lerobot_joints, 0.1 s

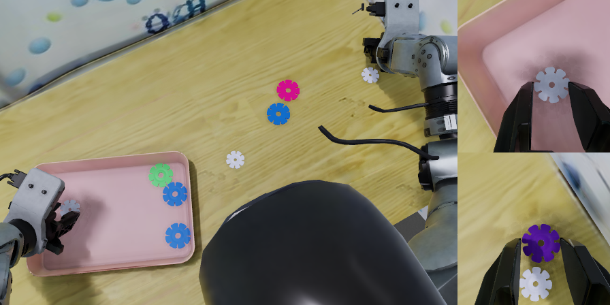R joints -43 -41 -16 27 49 67 -19, 339 -349 35, 50 -26 -83, -46 -89 0, 30. L joints -41 85 -46 4 -50 28 -38, 277 248 38, 33 -37 -87, -74 -67 0, 30. Camera 87 48 713, 25 -11 -96, -39 -92 0
{"right_j1.pos": -42.8, "right_j2.pos": -40.6, "right_j3.pos": -15.9, "right_j4.pos": 27.0, "right_j5.pos": 48.6, "right_j6.pos": 67.1, "right_j7.pos": -19.0, "right_grip.pos": 36, "left_j1.pos": -40.8, "left_j2.pos": 84.5, "left_j3.pos": -46.0, "left_j4.pos": 4.1, "left_j5.pos": -50.0, "left_j6.pos": 28.1, "left_j7.pos": -38.2, "left_grip.pos": 36}

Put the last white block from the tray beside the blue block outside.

{"right_j1.pos": -42.8, "right_j2.pos": -40.6, "right_j3.pos": -15.8, "right_j4.pos": 27.0, "right_j5.pos": 48.6, "right_j6.pos": 67.1, "right_j7.pos": -19.0, "right_grip.pos": 33, "left_j1.pos": -40.9, "left_j2.pos": 84.8, "left_j3.pos": -45.5, "left_j4.pos": -1.1, "left_j5.pos": -52.6, "left_j6.pos": 31.5, "left_j7.pos": -34.1, "left_grip.pos": 33}
